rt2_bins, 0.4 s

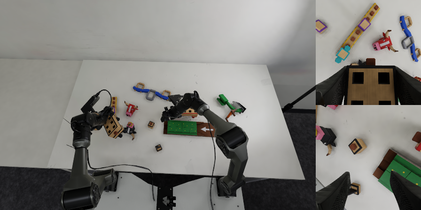R 321 6 110, -7 47 -88, 44 -78 -45, 61. L 273 311 207, 48 -10 -87, 62 -67 42, 63. Camera -81 34 996, 48 3 -88, 4 -100 -1

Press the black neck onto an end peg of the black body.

0 125 152 117 105 100 176 102 128 128 128 128 128 127 199
